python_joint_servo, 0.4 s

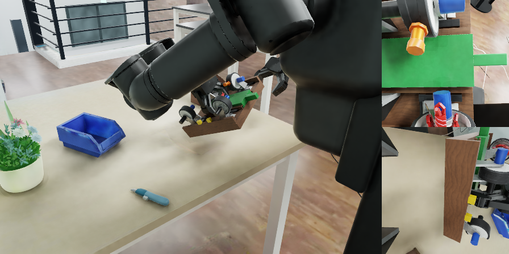R joints -4 -77 23 -126 -33 28 44, 337 -210 141, 11 64 -76, 98 -17 0, 97. L joints -52 27 -65 -83 -6 -30 -81, 353 -26 126, -36 -47 -80, -34 87 -36, 82. Camera -322 627 551, 69 -54 -47, -62 -79 0
right.servo_j([-0.065, -1.338, 0.393, -2.206, -0.573, 0.489, 0.768])
right.gripper.move(0.097)
left.servo_j([-0.899, 0.464, -1.137, -1.440, -0.108, -0.517, -1.405])
left.gripper.move(0.082)

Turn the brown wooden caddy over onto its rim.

right.servo_j([-0.061, -1.341, 0.394, -2.205, -0.571, 0.490, 0.767])
left.servo_j([-0.960, 0.413, -1.227, -1.461, -0.322, -0.565, -1.438])
left.gripper.move(0.042)
